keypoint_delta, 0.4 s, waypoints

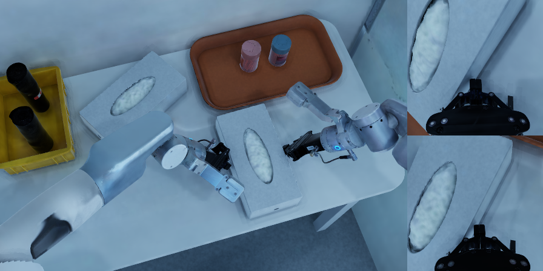R 201 1007 406, -52 84 17, 66 26 71, 0. L 52 1011 368, 52 85 14, -59 47 -66, 0. Camera 1049, 0 92 40, 100 0 0

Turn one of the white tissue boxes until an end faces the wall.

R507452511497497498496497499 L492462493506496499506496499
